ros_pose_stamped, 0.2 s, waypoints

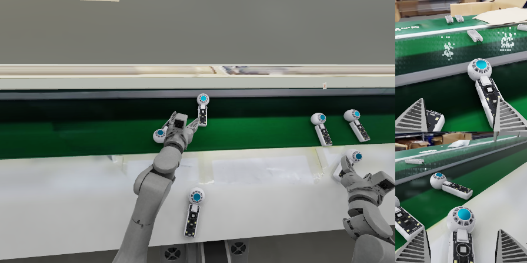R 417 -614 87, 59 -66 -47, -74 -67 0, 97. L 680 97 83, 83 -22 -52, -27 -96 -2, 99. Camera 288 116 758, 42 -9 -90, -6 -100 7
right_pose: {position: {x: 0.4172, y: -0.6138, z: 0.0867}, orientation: {x: 0.783, y: -0.348, z: 0.471, w: 0.211}}
right_gripper: {position: 0.0975}
left_pose: {position: {x: 0.6800, y: 0.0970, z: 0.0827}, orientation: {x: 0.862, y: -0.125, z: 0.487, w: 0.058}}
left_gripper: {position: 0.0990}

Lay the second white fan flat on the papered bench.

right_pose: {position: {x: 0.4172, y: -0.6136, z: 0.0864}, orientation: {x: 0.783, y: -0.348, z: 0.471, w: 0.211}}
right_gripper: {position: 0.1003}
left_pose: {position: {x: 0.6935, y: 0.0709, z: 0.0847}, orientation: {x: 0.860, y: -0.101, z: 0.497, w: 0.056}}
left_gripper: {position: 0.1002}
